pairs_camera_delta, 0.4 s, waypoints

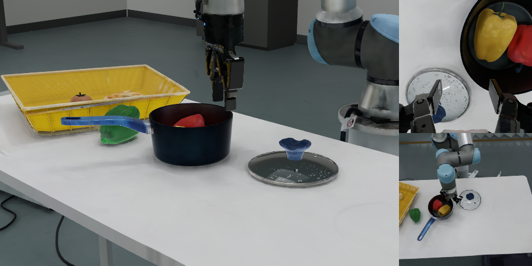R 47 -62 1258, 1 95 32, -31 -30 90, 64. Camera 479, -1 -95 -32

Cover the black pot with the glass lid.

position x=+135 y=+57 z=-17 rotation rx=-0.3 ry=-23.2 rz=-7.9 grip=-1
